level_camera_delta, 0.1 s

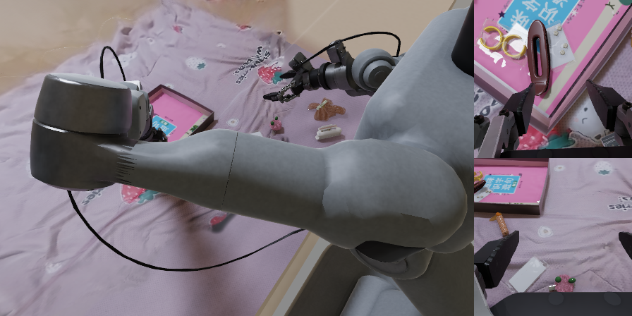R 102 696 798, -71 57 42, 51 -1 86, 100. L -238 784 638, -4 94 34, 100 2 7, 53. Camera 858, 0 79 61, 100 0 0

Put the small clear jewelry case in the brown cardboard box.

L554505453500482498501
